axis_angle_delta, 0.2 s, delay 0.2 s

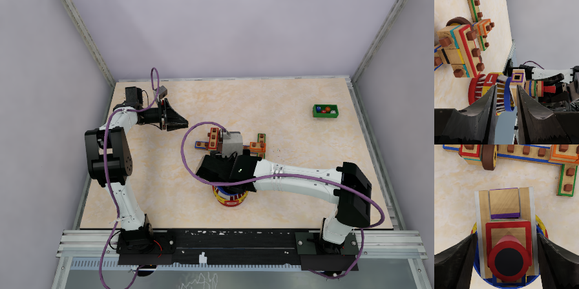R 210 16 158, 73 3 -68, 3 -100 -1, 69. L 394 179 167, 18 -97 -17, -15 -20 97, 22. Camera -157 25 959, 50 4 -87, 1 -100 -4

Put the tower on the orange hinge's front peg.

right position: -0.6 -0.2 -0.8; rotation: -0.69 0.67 0.26 1.9; gripper: 4.9
left position: 0.0 0.0 -0.1; rotation: 0.72 0.69 0.02 0.3; gripper: 2.2
